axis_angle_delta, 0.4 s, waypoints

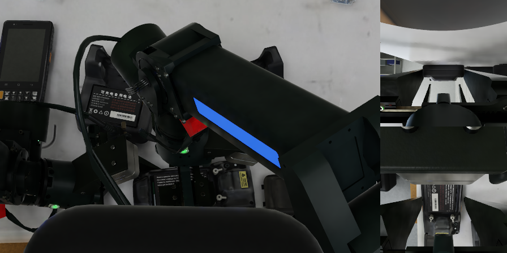R 381 26 52, 2 1 -100, 99 13 2, 60. L 375 62 15, 11 -89 -45, 99 12 1, 68. Camera -9 4 849, 50 1 -87, 2 -100 0

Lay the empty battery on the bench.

right position: -0.1 -0.1 -1.9; rotation: -0.73 0.68 -0.08 0.9; gripper: 6.0
left position: 0.0 0.0 0.0; rotation: -0.64 0.56 0.53 0.1; gripper: 2.7
